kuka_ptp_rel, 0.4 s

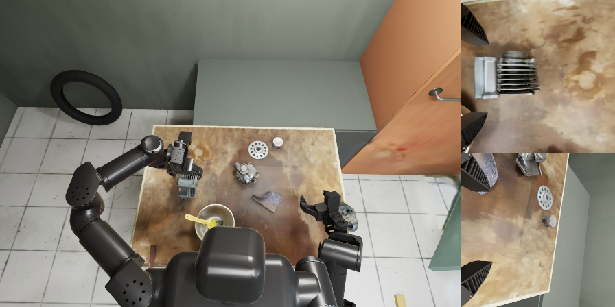R joints 24 -15 -31 -154 -6 72 39, 368 -341 146, 79 20 -58, 25 -97 0, 94. L joints -100 49 -105 -97 171 48 75, 426 194 153, 0 0 -100, -9 -100 0, 94. Camera 23 3 1242, 43 0 -90, 2 -100 1

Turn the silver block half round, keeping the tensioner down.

L: PTP_REL {A1 0.92, A2 -0.16, A3 -0.30, A4 0.44, A5 -1.49, A6 -0.95, A7 -1.29}
